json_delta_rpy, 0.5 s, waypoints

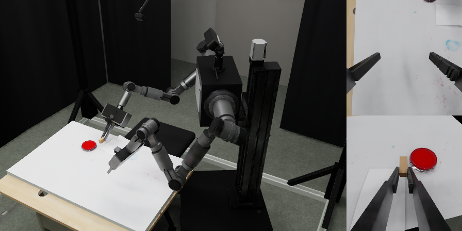R 663 -29 54, 48 56 -68, 76 -65 0, 14. L 565 263 112, 44 -33 -84, -60 -80 0, 91. Base. Head 0 45. Camera 341 1574 1286, -2 -82 -56, -100 3 0

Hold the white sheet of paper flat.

{"right": {"position": {"x": -11.7, "y": 6.2, "z": -31.3}, "rotation": {"roll": 0.7, "pitch": -0.1, "yaw": -0.5}, "grip": 0.11}, "left": {"position": {"x": 0.0, "y": 0.2, "z": 0.2}, "grip": 1.00}, "head": {"pan": 0.0, "tilt": -0.1}}
